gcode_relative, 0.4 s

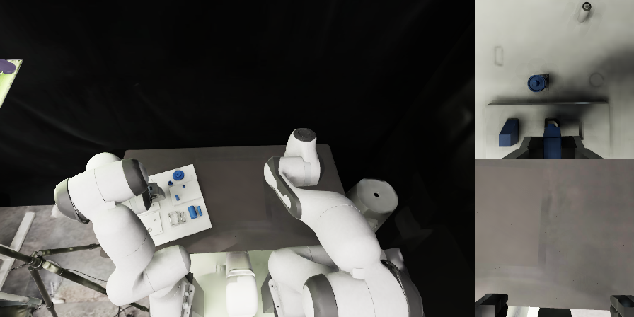R 331 -251 311, 1 -1 -100, 2 -100 1, 78. L 374 398 43, 0 1 -100, 27 -96 0, 12. Camera -178 -7 1208, 57 -4 -82, -6 -100 1

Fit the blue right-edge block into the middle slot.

T2 G91 G1 X0.0 Y0.4 Z-2.2 A0.0 B0.0 C0.0 S6.6
